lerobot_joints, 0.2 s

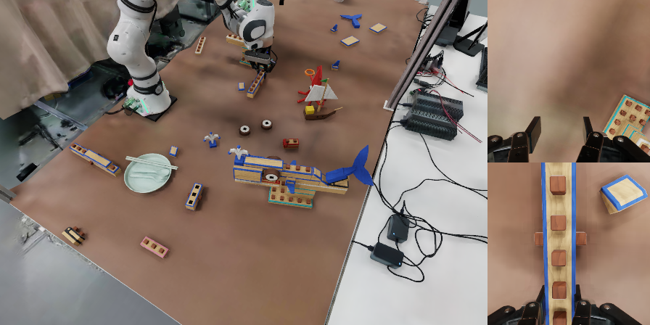R joints 24 27 24 -127 -23 150 148, 356 -107 29, 1 0 -100, -99 -12 -1, 32. L joints -65 -19 17 -143 6 124 -79, 295 218 247, -1 1 -100, 45 -89 -1, 52. Camera 838 -1160 901, -28 50 -82, 88 48 -1
{"right_j1.pos": 23.6, "right_j2.pos": 27.4, "right_j3.pos": 24.0, "right_j4.pos": -126.7, "right_j5.pos": -23.0, "right_j6.pos": 150.2, "right_j7.pos": 148.5, "right_grip.pos": 37, "left_j1.pos": -65.1, "left_j2.pos": -18.6, "left_j3.pos": 17.2, "left_j4.pos": -142.9, "left_j5.pos": 6.3, "left_j6.pos": 123.5, "left_j7.pos": -78.6, "left_grip.pos": 59}

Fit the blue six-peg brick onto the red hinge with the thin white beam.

{"right_j1.pos": 17.5, "right_j2.pos": 17.7, "right_j3.pos": 28.3, "right_j4.pos": -128.0, "right_j5.pos": -14.5, "right_j6.pos": 142.9, "right_j7.pos": 143.4, "right_grip.pos": 0, "left_j1.pos": -65.1, "left_j2.pos": -18.6, "left_j3.pos": 17.2, "left_j4.pos": -142.9, "left_j5.pos": 6.3, "left_j6.pos": 123.5, "left_j7.pos": -78.6, "left_grip.pos": 60}
